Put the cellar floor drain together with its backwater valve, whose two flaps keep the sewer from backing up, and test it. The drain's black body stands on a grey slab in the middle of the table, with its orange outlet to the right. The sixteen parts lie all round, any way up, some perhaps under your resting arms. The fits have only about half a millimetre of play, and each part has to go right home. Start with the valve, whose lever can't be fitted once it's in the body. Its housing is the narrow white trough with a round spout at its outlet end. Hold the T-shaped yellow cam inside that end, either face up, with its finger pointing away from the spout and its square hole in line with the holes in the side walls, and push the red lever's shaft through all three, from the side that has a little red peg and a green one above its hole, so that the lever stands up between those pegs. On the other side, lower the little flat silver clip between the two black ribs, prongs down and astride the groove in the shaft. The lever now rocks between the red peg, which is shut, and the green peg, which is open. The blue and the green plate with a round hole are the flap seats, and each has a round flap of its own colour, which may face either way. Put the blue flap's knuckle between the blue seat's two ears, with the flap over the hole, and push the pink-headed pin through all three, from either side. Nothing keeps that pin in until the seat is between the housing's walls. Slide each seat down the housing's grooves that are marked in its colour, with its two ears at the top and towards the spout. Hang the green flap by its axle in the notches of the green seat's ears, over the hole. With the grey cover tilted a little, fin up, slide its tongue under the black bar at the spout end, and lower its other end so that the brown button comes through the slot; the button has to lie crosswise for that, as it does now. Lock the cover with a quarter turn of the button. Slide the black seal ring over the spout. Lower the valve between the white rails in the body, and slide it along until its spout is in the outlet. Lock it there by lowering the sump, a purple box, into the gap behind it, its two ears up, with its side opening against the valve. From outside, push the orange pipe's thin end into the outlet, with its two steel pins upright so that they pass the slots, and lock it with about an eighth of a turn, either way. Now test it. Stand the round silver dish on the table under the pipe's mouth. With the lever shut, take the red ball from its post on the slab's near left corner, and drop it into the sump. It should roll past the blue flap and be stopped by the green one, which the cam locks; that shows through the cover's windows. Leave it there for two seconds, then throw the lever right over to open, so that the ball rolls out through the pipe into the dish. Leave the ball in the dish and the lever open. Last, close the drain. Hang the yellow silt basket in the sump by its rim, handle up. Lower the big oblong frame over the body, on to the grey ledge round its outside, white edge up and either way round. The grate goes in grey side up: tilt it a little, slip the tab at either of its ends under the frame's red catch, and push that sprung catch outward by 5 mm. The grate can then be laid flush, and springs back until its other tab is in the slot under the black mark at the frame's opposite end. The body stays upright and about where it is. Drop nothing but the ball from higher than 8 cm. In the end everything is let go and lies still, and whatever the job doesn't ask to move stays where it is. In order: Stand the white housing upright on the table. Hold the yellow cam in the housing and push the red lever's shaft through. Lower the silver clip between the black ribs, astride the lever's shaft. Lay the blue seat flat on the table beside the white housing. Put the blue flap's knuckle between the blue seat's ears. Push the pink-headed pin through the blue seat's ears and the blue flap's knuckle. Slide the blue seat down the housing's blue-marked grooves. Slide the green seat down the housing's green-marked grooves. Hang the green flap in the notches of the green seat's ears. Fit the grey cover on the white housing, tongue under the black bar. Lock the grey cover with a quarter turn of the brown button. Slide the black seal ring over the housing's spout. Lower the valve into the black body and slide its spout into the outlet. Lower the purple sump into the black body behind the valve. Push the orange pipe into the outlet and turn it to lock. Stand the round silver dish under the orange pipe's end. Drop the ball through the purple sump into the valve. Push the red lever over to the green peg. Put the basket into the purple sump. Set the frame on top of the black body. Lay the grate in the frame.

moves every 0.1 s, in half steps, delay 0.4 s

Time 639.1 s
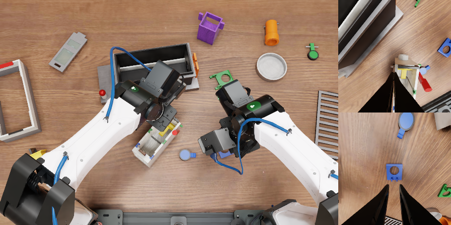C572 R546707296500600500462500593022 L498699314516596521580499440003

hold
hold
hold
L498506498
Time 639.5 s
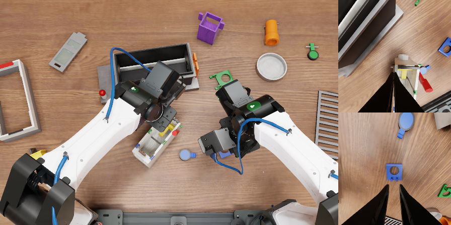C572 R546707296500600500462500593022 L497700313516596521580499440003

L498512500
L498510500
L500506502
hold
L502502502
L502502502
L502502502
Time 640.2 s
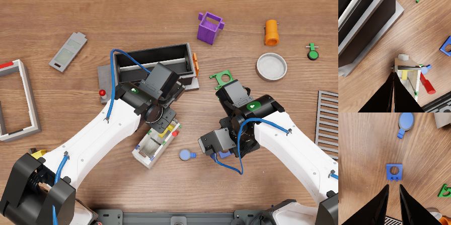C572 R546707296500600500462500593022 L497701313516597520580500440003

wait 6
L500504502
L500508502
L500510502
L500512502
L500510502
L500500500
L500500500500500500499
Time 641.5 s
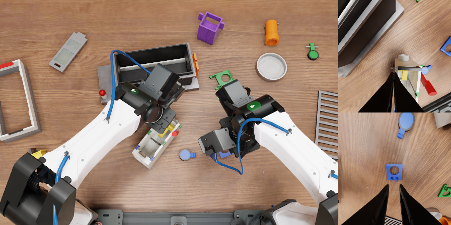C572 R546707296500600500462500593022 L497701313516597521580500440003

hold
hold
L500500500500500500523
L500500500500500500523
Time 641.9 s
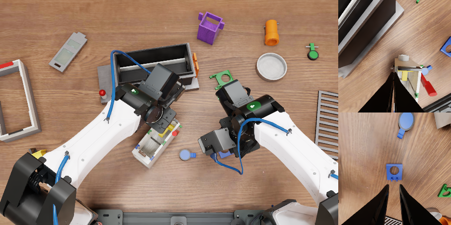C572 R546707296500600500462500593022 L497701313516596521580500440003

L500500500500500500514
hold
hold
hold
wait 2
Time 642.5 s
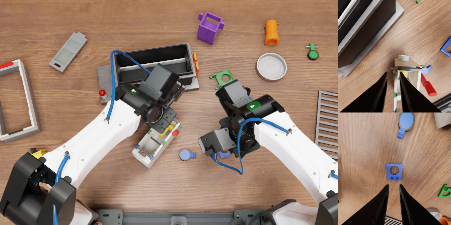C572 R546707296500600500462500593022 L497701313516596521580500440024

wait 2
R500510500500500500540
R500518500500500500540
R502528498500500498538
R503536495498500498520
R504540491495500497509
R506542491495500495500
R506544491495500495500
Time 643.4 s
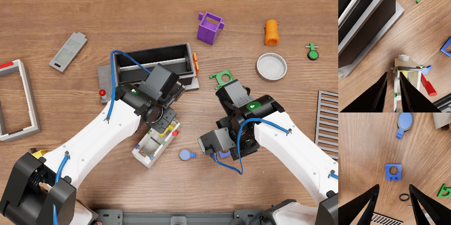C572 R545707296500600501462499593061 L497701313516596521580500440024

R506544491495498495500
R508544490495500495500
R508544488495500495500
R508534488495500495500
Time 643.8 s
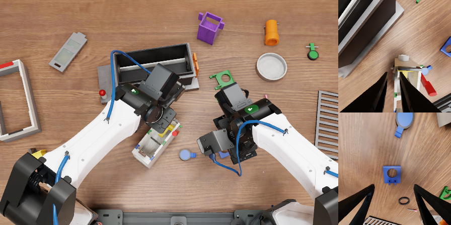C572 R545711297499600503462497592081 L497701313516596521580500440024

R508532488493500495500
R509532492495500495500
R508534490495500495500
R510534488495500495500
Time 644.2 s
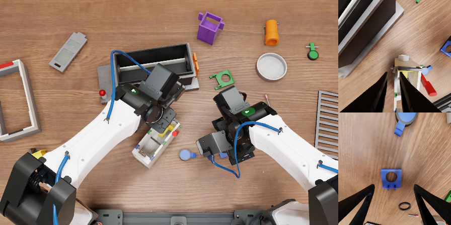C572 R545715297499600503462497592081 L497701313516596521580500440024

R508534490495500495500
R508534490495500495500
R510530490495500495500
R510524488495500495500
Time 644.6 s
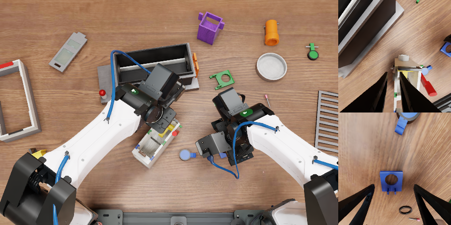C572 R545719297499600503462497592081 L497701313516596521580500440024

R510518488495500495500
R508518490495500495500
R508516490495500495500
R508516490495500495500
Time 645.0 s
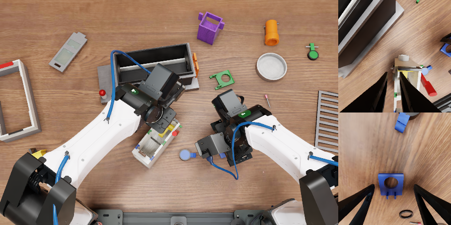C572 R545721297499600502462497592081 L497701313516596521580500440024

R507512493
R506508497
R504504499
R504504499500500498460
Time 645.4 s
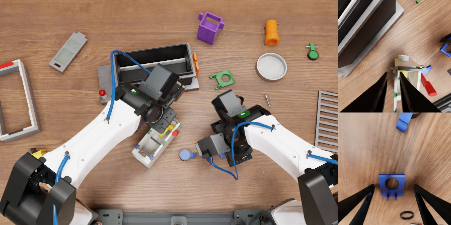C572 R545722296500600501462499592081 L497701313516596521580500440024

R502504500500500498460
R502504498500500500460
R504504497498500500460
R503504495498500500460
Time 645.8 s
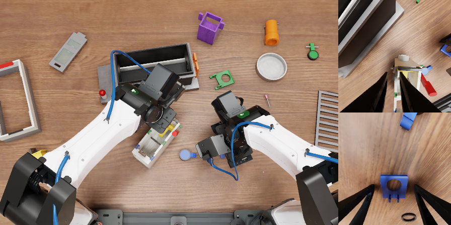C572 R546723296500600500462500592081 L497701313516596521580500440024

R503504495498500498460
R504504497
R504504497
R504504497
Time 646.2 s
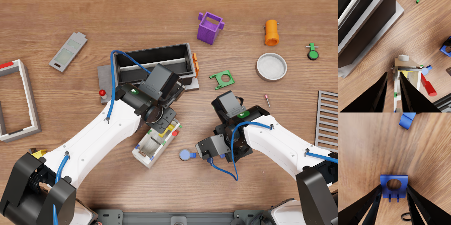C572 R546723296500600501462499592049 L497701313516596521580500440024

R502504498
R502504498
R502504498
R502504498
R502504498
R502504498 L503488504502500498500
R502504498 L503478508506500497500
R502504498 L503464506505500495500
R502504498 L503450506507500495500
R502504498 L502438498507502495500
R502504498 L506430497509506494500
R502504498 L503432495518520499500
R502504498 L501438494525534504500
R498476509504500501490 L495436485528542509500
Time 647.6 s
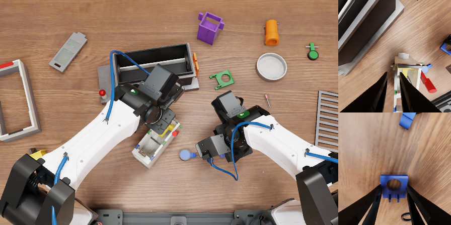C572 R546723296500600501462499592049 L496700312515597520580500440024

R492448522509502504490 L487440474527546515500
R489442528513502506490 L483456475521538514500
R484416533516506509490 L481462475519534515500
R487398527511510506490 L478464471517532515500
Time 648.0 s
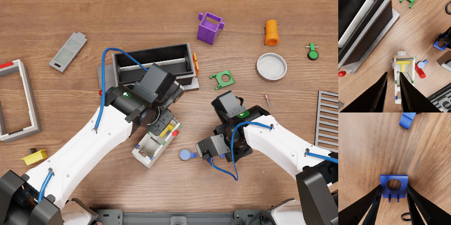C572 R546723296500600501462499592049 L496694311518596523577502436024

R488386523509514506490 L480458467517534515500
R485412527512512508490 L485466476514526510500
R485414527512514508490 L486466478514526510500
R486406521509518504490 L483464473514526512500
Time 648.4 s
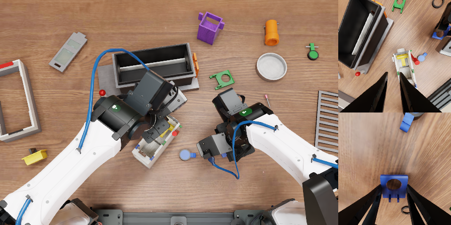C572 R546717295502600499462501593049 L494685307519593531561514422024

R482390524509520506490 L482456467517530513500
R482410526514516508490 L485462476516524509500
R478412526514518508490 L486462480516526509500
R478406524509522506490 L486460478516528511500
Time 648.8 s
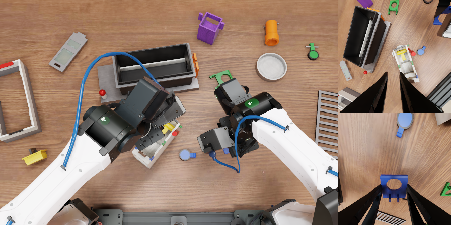C572 R546705296503600498467503594049 L492680303519592535550522416024

R474394533509526506490 L485454472518532511500
R477422529509522506490 L491458483516524507500
R468436536507528505490 L491456485518528509500
R461434544505536505490 L491452483522532510500
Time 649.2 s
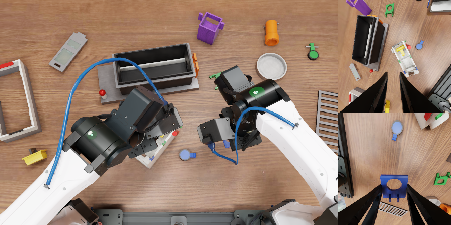C572 R545693297503600498474503597049 L489675298520590539539529412024

R462440546507536505490 L493448485522530508500
R462476546507540505490 L494450489524532508500
R458508546505544503490 L497458492524536508500
R464516539503540504490 L497464494522532508500
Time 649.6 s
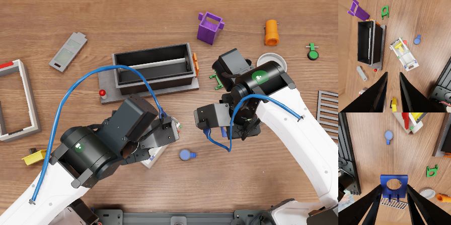C572 R541682302503600498486502599049 L487672294520589541525535410024

R468530536505536505490 L499472496515522505500
R474538533507532507490 L502482500511514504500
R476556527505530503490 L502486502507508503500
R485550509498524500490 L502486502506506501500
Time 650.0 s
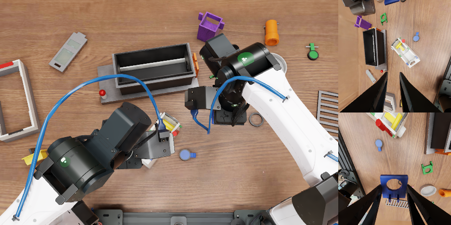C572 R536682309503600497504503600049 L486667292524586546510545411024

R489554504498520500490 L502486502506504499500
R489556508500520502490 L502486502
R491570508500522502490 L502486502
R494554501498518500490 L502488502
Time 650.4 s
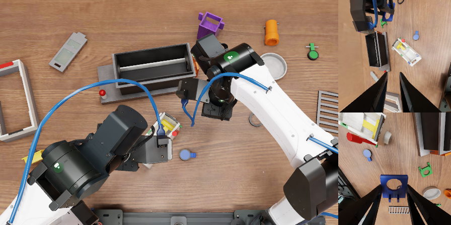C572 R532689315501600501517499599049 L486666291525585547504548412024

R496554499498516500490 L502490502
R492552503500514502490 L502492502
R496556501498514502490 L502494502
R497550496498512500490
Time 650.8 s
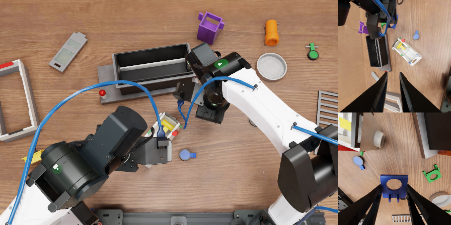C572 R530703316502600500527499596049 L486665291525584548502549413024

R496528499498510500490
R496520499500508502490
R494518503502506502490
R494518501
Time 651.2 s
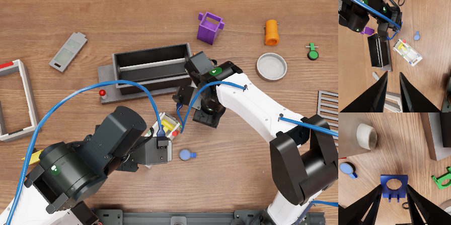C572 R530712317502600500532499595049 L486664291526583549502550413024

R494516501
R496514501
R496512501
R496512501
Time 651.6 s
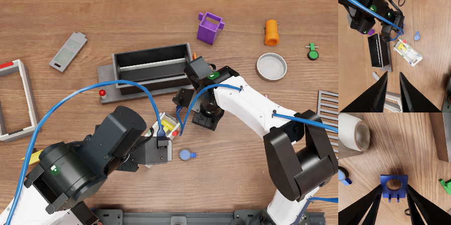C572 R530718317502600500536500593049 L486664292526583549502550413024

R496512501
R496506501
R496502501
R496498503
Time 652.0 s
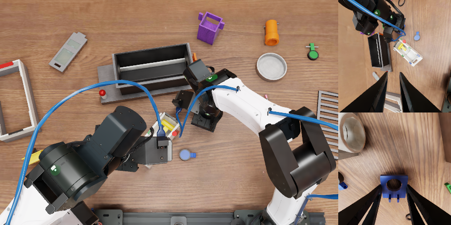C572 R530721316502600500536500593049 L486664292526583549502550413024

R496498503
R496498501
R496498501
R496498501
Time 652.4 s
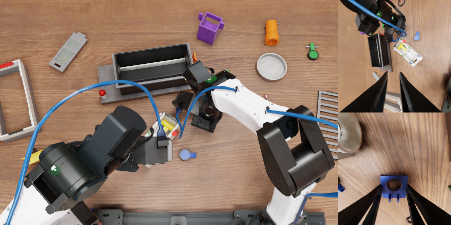C572 R530723316502600500536500593049 L486664292526583549502550413024

R496498501
hold
hold
hold
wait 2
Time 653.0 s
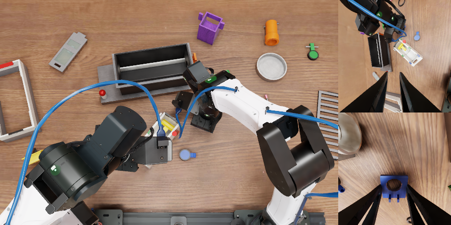C572 R530723316502600500537500593049 L486664292526583549502550413024

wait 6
R500498502500500502540
R500498502500500502540
R500498502500500502532
hold
hold
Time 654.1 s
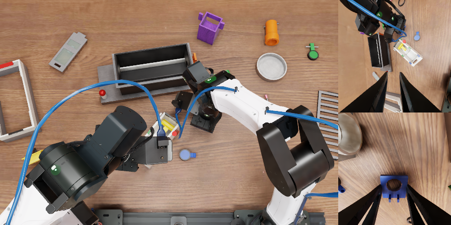C572 R530723316502600500537500593053 L486664292526583549502550413024

hold
hold
hold
hold
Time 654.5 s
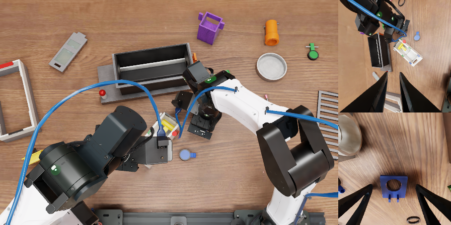C572 R529723316502600500537499593089 L486664292526583549502550413024

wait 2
R497490505
R496480511504500501500
R494468513507500503500
R493454518507500503500
R503434518509502504500
R510418521512502508500
R516414497511492518500
R516416477511480528500
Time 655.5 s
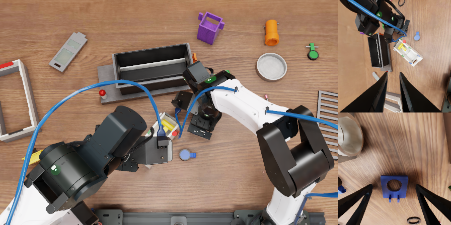C572 R529722316501600499537500593089 L486664292526583549502550413024

R504438442508472531500
R491464418501468530500
R484482422498472525500
R471490428500474524500
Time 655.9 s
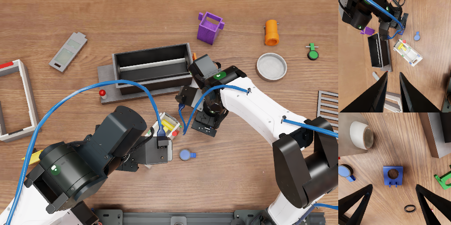C572 R531712316496600503536498593089 L486664292526583549502550413024

R461494432502474524500
R459498434500476522500
R468498447499482518500
R470502459499484514500
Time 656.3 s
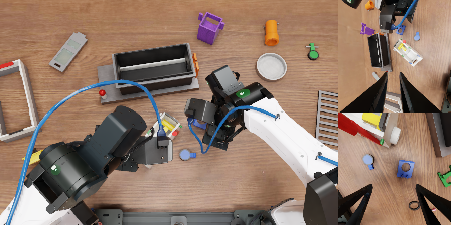C572 R532705305481598505524500597089 L486664292526583549502550413024

R473504466501486514500
R475504472500488512500
R479504473498490511500
R482502477500490510500
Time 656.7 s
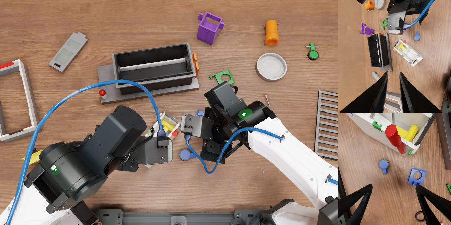C572 R526705297470595504513500599089 L486664292526583549502550413024

R483504477499490508500
R484502479499490508500
R482502479499490508500
R487502482499492506500
